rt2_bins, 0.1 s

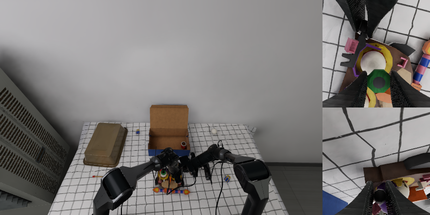R 280 -91 45, -10 63 -77, -98 5 18, 14. L 244 -32 85, 5 -19 -98, -95 -32 2, 26. Camera -67 48 936, 69 1 -73, 1 -100 0

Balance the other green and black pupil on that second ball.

0 128 128 128 128 128 128 234 129 128 126 128 128 128 200
